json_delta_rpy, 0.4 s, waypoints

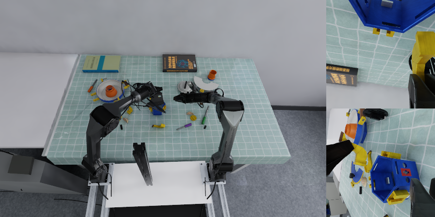R 414 -108 91, 26 84 -49, 19 -54 -82, 15. L 437 54 135, 59 5 -81, -18 98 -7, 9. Camera -194 -8 968, 52 -2 -85, -1 -100 2

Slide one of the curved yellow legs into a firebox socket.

{"right": {"position": {"x": -0.7, "y": 0.4, "z": 0.0}, "rotation": {"roll": 0.1, "pitch": 0.0, "yaw": 0.1}, "grip": 0.16}, "left": {"position": {"x": 21.9, "y": -32.3, "z": 6.1}, "rotation": {"roll": 4.5, "pitch": -6.2, "yaw": -7.5}, "grip": 0.00}}
